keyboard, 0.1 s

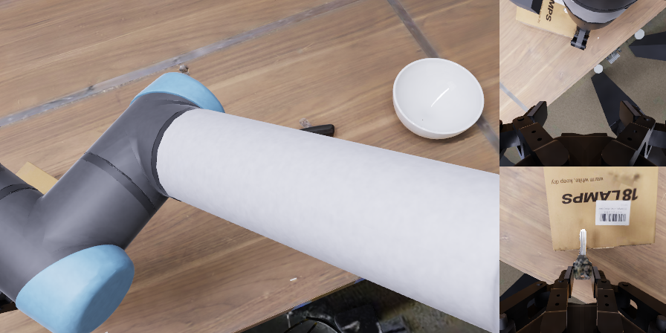R -232 663 185, 1 100 0, 61 -1 79, 22. L -286 496 66, 1 100 -4, 95 -2 -30, 85. Camera 802, 0 89 45, 100 0 0

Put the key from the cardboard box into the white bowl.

R> a1 f2 s1 x22
